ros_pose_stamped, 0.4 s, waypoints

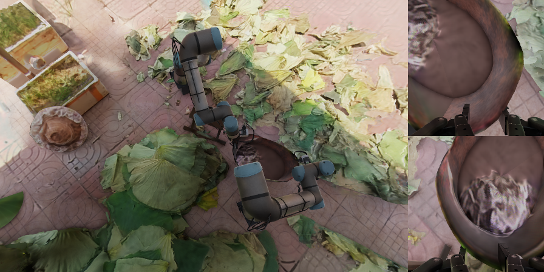R -78 130 298, -15 17 -97, 42 90 9, 45. L -329 465 295, 7 -12 -99, -98 19 -9, 43. Camera 295 418 1712, -14 -29 -95, -90 44 0
right_pose: {position: {x: -0.0783, y: 0.1298, z: 0.2984}, orientation: {x: -0.210, y: -0.971, z: -0.066, w: 0.091}}
right_gripper: {position: 0.0445}
left_pose: {position: {x: -0.3293, y: 0.4654, z: 0.2945}, orientation: {x: 0.634, y: -0.770, z: 0.068, w: 0.013}}
left_gripper: {position: 0.0433}

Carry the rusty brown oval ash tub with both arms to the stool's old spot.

right_pose: {position: {x: -0.0795, y: 0.1357, z: 0.2885}, orientation: {x: -0.212, y: -0.970, z: -0.079, w: 0.085}}
right_gripper: {position: 0.0040}
left_pose: {position: {x: -0.3295, y: 0.4637, z: 0.2801}, orientation: {x: 0.631, y: -0.773, z: 0.065, w: 0.009}}
left_gripper: {position: 0.0044}
